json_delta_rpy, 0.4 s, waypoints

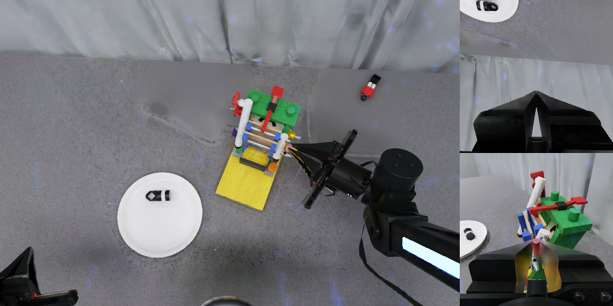R 437 -130 157, 58 77 -27, 80 -60 1, 9. L 246 281 281, 80 10 -59, -12 99 1, 0. Camera 235 0 768, 31 -1 -95, -2 -100 0

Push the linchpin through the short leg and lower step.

{"right": {"position": {"x": 1.7, "y": 3.7, "z": -0.3}, "rotation": {"roll": 0.3, "pitch": -0.1, "yaw": 0.0}, "grip": 0.00}, "left": {"rotation": {"roll": -0.1, "pitch": -0.1, "yaw": 0.0}}}
